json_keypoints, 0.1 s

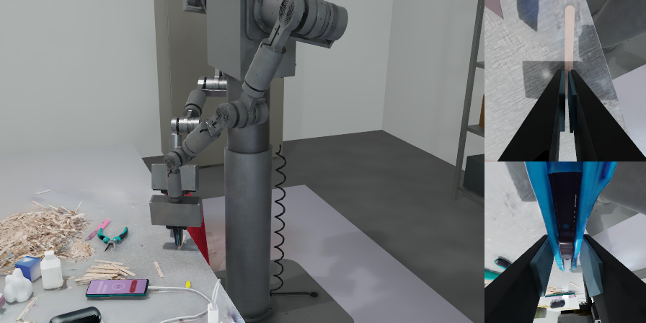R 242 -87 60, 12 26 -96, -83 56 4, 28. L 275 64 25, -8 -15 -98, -88 47 0, 2. Base. Camera 711 1634 874, -36 -87 -34, -92 38 0
{"right": {"points": [227.8, -117.8, 174.6, 262.4, -100.4, 58.5, 222.6, -73.6, 60.6]}, "left": {"points": [284.9, 82.7, 143.5, 265.4, 69.6, 25.3, 285.2, 59.0, 25.4]}, "base": [0.0, 0.0, 0.000]}

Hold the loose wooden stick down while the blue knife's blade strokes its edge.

{"right": {"points": [227.9, -103.0, 181.4, 248.0, -82.7, 64.4, 231.9, -70.8, 65.5]}, "left": {"points": [284.9, 82.7, 143.5, 266.5, 69.0, 25.3, 284.2, 59.5, 25.3]}, "base": [-0.1, 0.0, 0.000]}
